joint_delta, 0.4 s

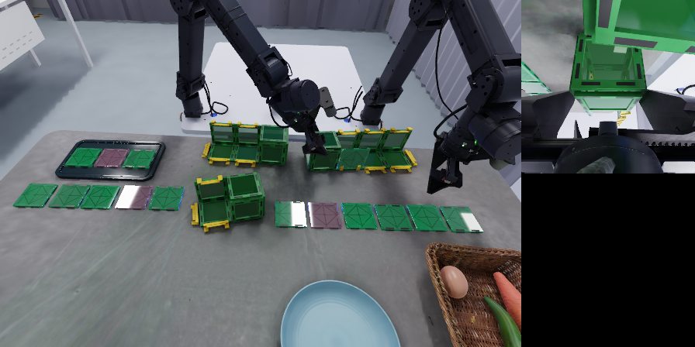R joints 53 111 68 -17 -24 -36, 204 107 78, -8 66 -74, -99 -12 0, 81. L joints 12 102 77 -63 2 -52, 323 364 83, 0 -2 -100, -90 44 -1, 86. Camera 787 -32 560, -69 -3 -73, -5 100 1

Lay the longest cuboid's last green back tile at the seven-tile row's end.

R500500500500500500469 L423392448445492614501
